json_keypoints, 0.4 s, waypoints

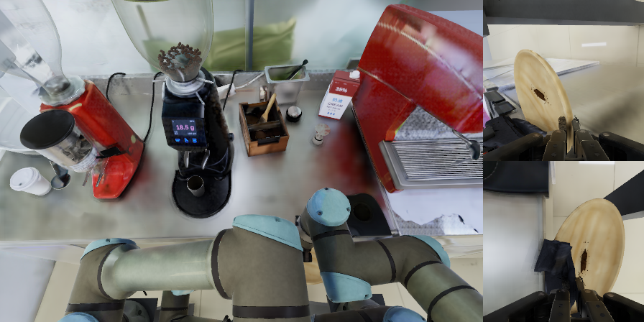R 217 -175 52, -5 0 -100, -100 0 5, 9. L 196 -86 -20, 24 -77 -59, 7 62 -78, 8. Camera 85 -5 784, 51 0 -86, -1 -100 -1
{"right": {"points": [222.1, -174.6, 171.7, 231.2, -174.8, 51.2, 202.2, -174.7, 52.5]}, "left": {"points": [167.5, 6.7, 50.5, 197.2, -77.3, -31.1, 195.2, -94.4, -9.5]}}

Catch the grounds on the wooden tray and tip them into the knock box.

{"right": {"points": [242.3, -174.9, 231.7, 246.7, -175.1, 111.4, 226.7, -175.0, 112.3]}, "left": {"points": [168.4, 7.4, 50.2, 196.9, -78.5, -29.2, 195.6, -91.2, -13.3]}}
